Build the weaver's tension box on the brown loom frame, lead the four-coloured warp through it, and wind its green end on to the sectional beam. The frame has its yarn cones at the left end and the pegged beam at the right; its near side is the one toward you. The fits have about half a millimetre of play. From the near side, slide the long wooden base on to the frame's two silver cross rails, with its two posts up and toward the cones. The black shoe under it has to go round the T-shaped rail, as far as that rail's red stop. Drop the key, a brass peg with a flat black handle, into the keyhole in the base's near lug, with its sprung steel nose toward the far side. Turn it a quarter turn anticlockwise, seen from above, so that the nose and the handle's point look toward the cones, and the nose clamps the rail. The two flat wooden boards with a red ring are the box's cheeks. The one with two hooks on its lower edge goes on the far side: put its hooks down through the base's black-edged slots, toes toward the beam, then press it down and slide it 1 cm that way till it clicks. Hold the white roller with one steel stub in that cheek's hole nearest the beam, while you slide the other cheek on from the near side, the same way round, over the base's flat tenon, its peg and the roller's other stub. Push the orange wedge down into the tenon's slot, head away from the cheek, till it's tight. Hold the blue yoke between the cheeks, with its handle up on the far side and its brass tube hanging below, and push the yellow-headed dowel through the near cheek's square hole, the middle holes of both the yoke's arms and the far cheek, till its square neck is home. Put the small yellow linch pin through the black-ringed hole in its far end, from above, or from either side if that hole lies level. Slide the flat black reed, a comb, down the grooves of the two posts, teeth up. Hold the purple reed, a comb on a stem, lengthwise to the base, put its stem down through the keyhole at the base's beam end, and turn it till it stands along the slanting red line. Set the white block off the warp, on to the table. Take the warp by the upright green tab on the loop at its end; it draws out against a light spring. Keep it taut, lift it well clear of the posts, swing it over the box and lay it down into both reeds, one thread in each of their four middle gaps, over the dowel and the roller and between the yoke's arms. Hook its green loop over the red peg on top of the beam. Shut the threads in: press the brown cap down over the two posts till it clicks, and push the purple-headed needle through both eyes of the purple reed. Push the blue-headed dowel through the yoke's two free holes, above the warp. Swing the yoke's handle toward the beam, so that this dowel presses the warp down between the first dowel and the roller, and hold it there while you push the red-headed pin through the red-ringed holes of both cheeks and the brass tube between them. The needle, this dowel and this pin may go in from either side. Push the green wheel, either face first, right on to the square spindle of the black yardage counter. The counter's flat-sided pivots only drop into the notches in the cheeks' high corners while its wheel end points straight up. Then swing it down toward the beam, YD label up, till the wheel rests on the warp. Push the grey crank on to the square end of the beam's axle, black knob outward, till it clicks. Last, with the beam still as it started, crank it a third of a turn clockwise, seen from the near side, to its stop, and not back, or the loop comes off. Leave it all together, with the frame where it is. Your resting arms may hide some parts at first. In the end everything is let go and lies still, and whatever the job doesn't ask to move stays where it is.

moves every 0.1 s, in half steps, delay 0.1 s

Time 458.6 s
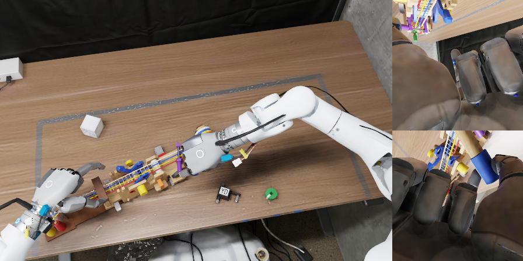C562 R497736342482594527598515516018e610682319 L437744334555580526495473596077e411700213

R466502467500490500490 L526522491491508494500
R457506461502486500490 L529522489489508494500
R446508446502482502490 L537532487487508493500
R468506467502488500490 L524520493493506494500
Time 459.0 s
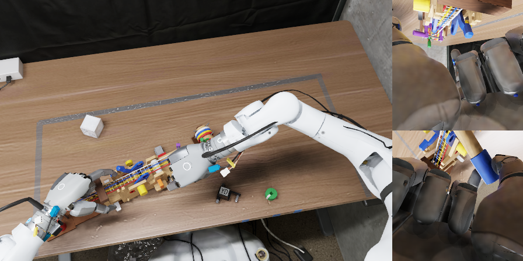C562 R489737334479594526596515524018e604684321 L443749332560578517499480598077e411701215

R467516471502486500490 L507508497
R457528469502482500490
R448534453500478500490e446506516
R457546469502478500490e448502514
